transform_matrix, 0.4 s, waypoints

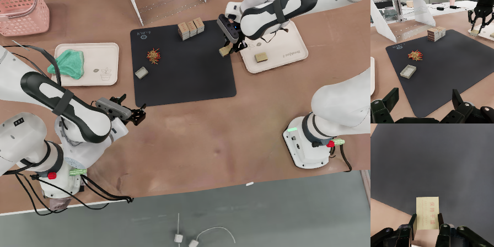R 412 -248 64, -10 24 -97, 92 40 0, 37. L 190 175 121, 72 -47 -50, -55 -84 0, 88. Camera -163 3 1040, 25 -2 -97, -11 -99 -1
right matrix: -0.388 0.916 -0.104 0.412 0.884 0.402 0.239 -0.248 0.260 0.001 -0.966 0.064; gripper: 0.037
left matrix: 0.423 -0.546 0.723 0.190 -0.275 -0.838 -0.472 0.175 0.863 0.001 -0.505 0.121; gripper: 0.088

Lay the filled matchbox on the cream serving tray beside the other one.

right matrix: -0.221 0.974 -0.058 0.451 0.939 0.228 0.259 -0.361 0.266 0.003 -0.964 0.063
left matrix: 0.425 -0.545 0.722 0.190 -0.274 -0.838 -0.471 0.175 0.862 0.002 -0.506 0.121
